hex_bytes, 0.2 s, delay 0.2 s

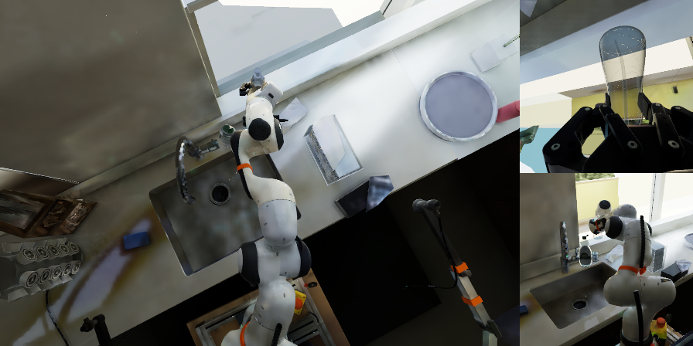R -8 1109 518, -3 66 75, -100 -2 -2, 45. Camera 1332, 0 99 14, 100 0 0

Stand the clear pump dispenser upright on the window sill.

84F800833800800800F13
